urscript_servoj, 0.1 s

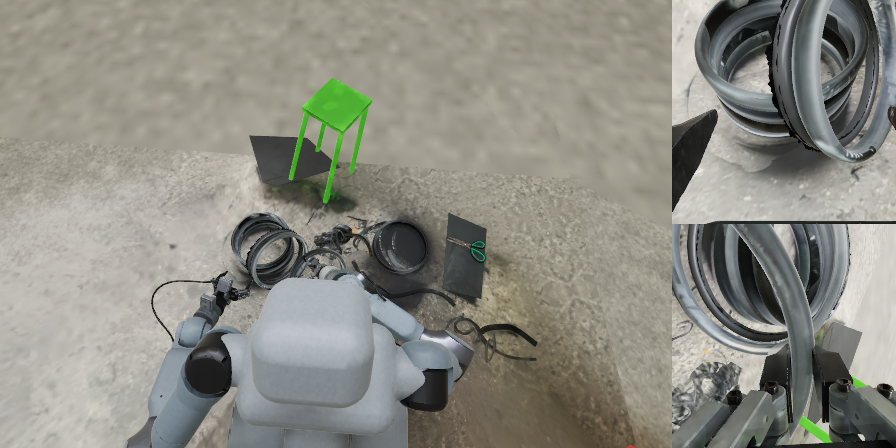R joints -52 62 -28 111 -67 -13 -42, 382 106 265, 52 57 -63, 43 47 77, 14. L joints 117 -61 -50 -113 -22 9 17, 303 348 238, 79 -18 -59, -25 -97 -4, 101. Camera -12 -21 1483, 41 2 -91, 8 -100 2
servoj([-0.9072, 1.0882, -0.4858, 1.9456, -1.1704, -0.2210, -0.7352]) # right
rq_move(221) # right
servoj([2.0386, -1.0701, -0.8641, -1.9793, -0.3924, 0.1507, 0.2939]) # left
rq_move(0) # left

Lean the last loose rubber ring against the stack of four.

servoj([-0.8848, 1.1772, -0.5192, 1.8829, -1.2125, -0.2420, -0.7298]) # right
rq_move(255) # right
